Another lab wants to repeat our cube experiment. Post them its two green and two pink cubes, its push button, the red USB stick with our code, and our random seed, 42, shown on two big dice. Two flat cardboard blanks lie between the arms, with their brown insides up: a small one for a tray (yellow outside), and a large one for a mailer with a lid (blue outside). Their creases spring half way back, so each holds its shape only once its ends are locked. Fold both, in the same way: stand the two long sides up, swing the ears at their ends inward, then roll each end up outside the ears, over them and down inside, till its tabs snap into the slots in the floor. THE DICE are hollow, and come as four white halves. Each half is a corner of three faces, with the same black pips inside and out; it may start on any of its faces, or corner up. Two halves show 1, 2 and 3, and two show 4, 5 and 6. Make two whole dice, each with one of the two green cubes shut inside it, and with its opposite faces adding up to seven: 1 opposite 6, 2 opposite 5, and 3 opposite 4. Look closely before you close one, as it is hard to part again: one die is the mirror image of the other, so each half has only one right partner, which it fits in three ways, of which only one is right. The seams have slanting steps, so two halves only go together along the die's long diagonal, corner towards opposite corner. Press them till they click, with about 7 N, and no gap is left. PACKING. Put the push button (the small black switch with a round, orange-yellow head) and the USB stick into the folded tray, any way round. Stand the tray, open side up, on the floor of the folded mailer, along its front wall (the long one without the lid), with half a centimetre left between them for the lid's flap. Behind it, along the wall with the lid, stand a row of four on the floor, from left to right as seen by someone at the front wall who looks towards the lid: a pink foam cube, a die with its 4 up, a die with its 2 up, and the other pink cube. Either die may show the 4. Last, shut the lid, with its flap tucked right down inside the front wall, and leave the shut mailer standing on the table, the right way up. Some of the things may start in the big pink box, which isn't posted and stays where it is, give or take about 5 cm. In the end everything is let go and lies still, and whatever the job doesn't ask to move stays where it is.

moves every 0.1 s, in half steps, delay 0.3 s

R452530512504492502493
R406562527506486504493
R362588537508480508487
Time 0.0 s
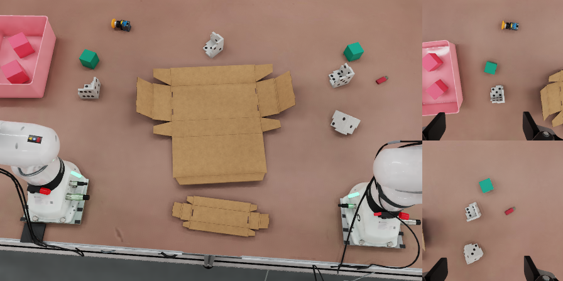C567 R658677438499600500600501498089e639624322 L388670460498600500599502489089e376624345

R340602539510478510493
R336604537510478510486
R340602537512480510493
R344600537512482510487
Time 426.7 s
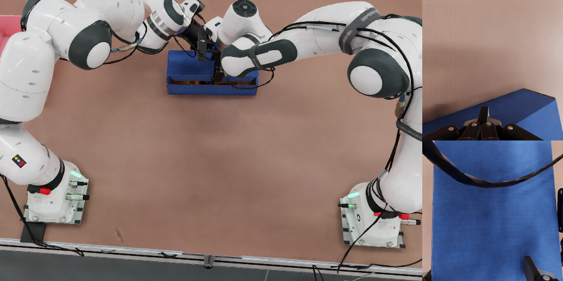C567 R507774437477597510502490600089e599653362 L511782464566575494575434501000e421662386

R510518488510504494500
R510516490508504496500
R510512496508504496500
R510508500510504496500
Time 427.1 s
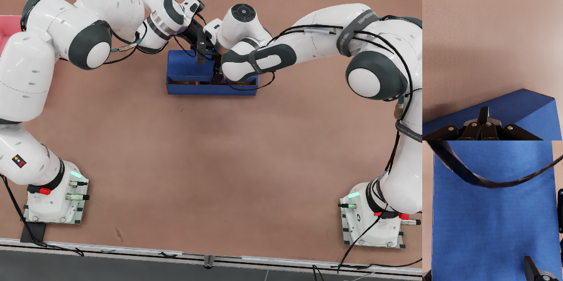C567 R507775437478597514502486599089e598653361 L512781464566575494575434501000e421662386

R510506504510504496500
R510506504510504498500
R510506504508504498500
R512504504506504498500
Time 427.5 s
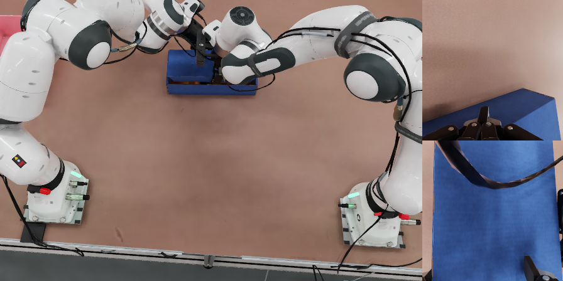C567 R507776437479596516502484599089e597653361 L512781464566575494575434501000e421662386

R512504502506504498500
R512504502506504498500
R512504502506504498500
R512502502
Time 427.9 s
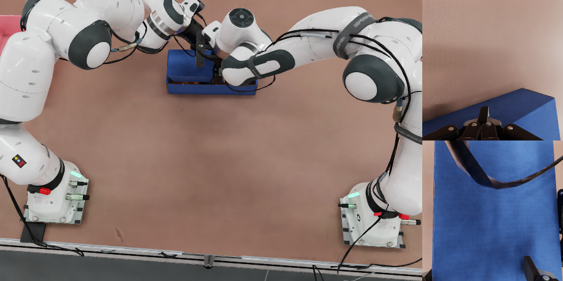C567 R507776438479596517502482598089e596653360 L511781464566575494575434501000e421662386

R512502502
R512502502
R512502502
R512502502
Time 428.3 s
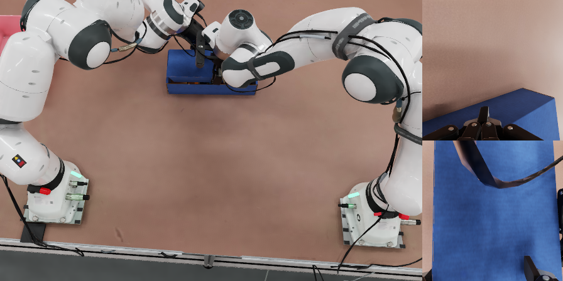C567 R507776438479596519502481598089e596653360 L511781464566575494575434501000e421662386

R512502502
R512502502
R512502502
R512502502
R512502502
R512502502
R512502502
R512502502
R512502502
R512502502
R512502502
R512502502
R512502502
R512502502
R510496494
R510492486504504500500
R510490478506504500500
R510488468508504500500
R510486454508504498500
R510484442506502498500
R509478426500502498500
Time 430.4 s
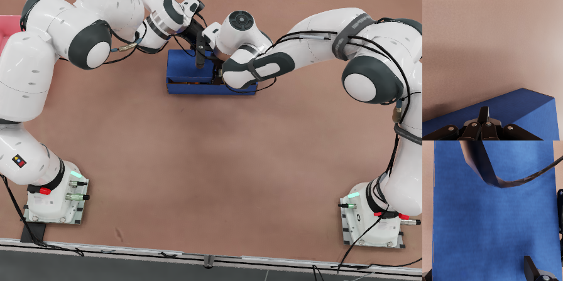C567 R507776438479596520502480598089e595652359 L511781464566575494575434500000e421662386

R511476418494502498500 L498500506
R515476418490502498500 L496498510
R517474422488502498500 L496496512
R519470432486504498500 L496496512
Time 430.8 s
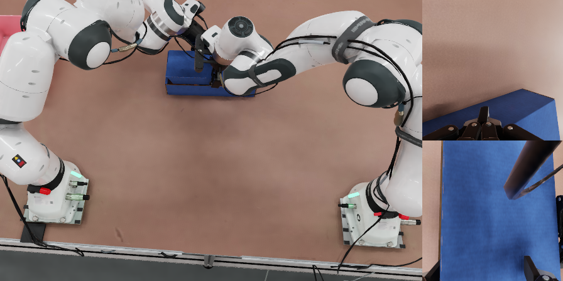C567 R506775434479595523502477597089e595650356 L512782462566574493575433501000e421662386

R519470438486504498500 L496498512
R520472444486504498500 L496498512
R520474448488504498500 L498500510
R518476452488502500500 L500500506
